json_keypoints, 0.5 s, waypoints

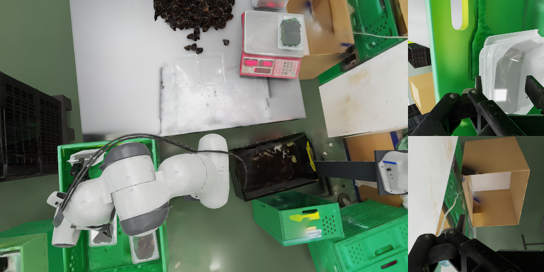R 346 -446 395, 46 0 -89, 1 100 1, 88. L 26 1047 93, 79 8 -60, -60 -5 -80, 55. Camera 37 617 1165, 10 -9 -99, -1 -100 9
{"right": {"points": [290.0, -446.3, 501.5, 345.3, -499.7, 394.8, 346.1, -392.1, 395.6]}, "left": {"points": [-69.6, 1037.4, 165.0, 3.3, 1044.7, 62.8, 48.2, 1048.8, 122.7]}}

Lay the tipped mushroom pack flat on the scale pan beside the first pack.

{"left": {"points": [-56.8, 1044.9, 166.9, 1.5, 1054.2, 49.4, 69.1, 1061.1, 132.7]}}
